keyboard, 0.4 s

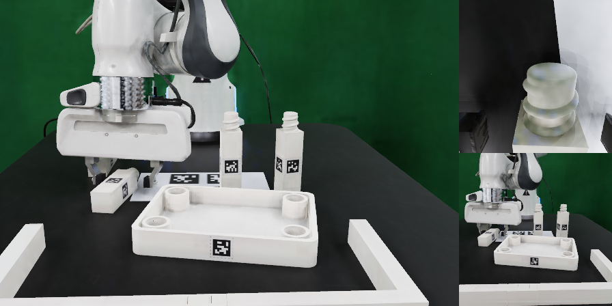R -158 244 688, -2 99 -12, 99 0 -15, 66. Camera 261, 0 28 96, 100 -1 0

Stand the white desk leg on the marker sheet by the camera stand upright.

> d1 f1 x4
